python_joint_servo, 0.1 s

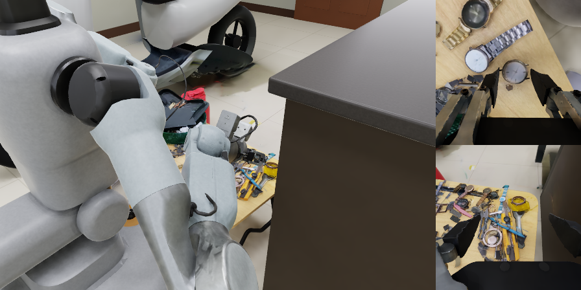R joints -80 38 17 137 62 -30 40, 423 -214 157, 81 12 -58, 13 -99 -2, 92. L joints -24 -42 83 -115 1 28 61, 325 146 34, -2 -4 -100, -77 64 -1, 44. Camera -276 -670 752, 63 53 -56, 64 -77 0
right.servo_j([-1.401, 0.660, 0.303, 2.388, 1.074, -0.532, 0.703])
right.gripper.move(0.092)
left.servo_j([-0.418, -0.729, 1.452, -2.000, 0.016, 0.491, 1.057])
left.gripper.move(0.044)

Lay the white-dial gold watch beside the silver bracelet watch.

left.servo_j([-0.377, -0.724, 1.434, -1.997, 0.047, 0.493, 1.059])
left.gripper.move(0.000)
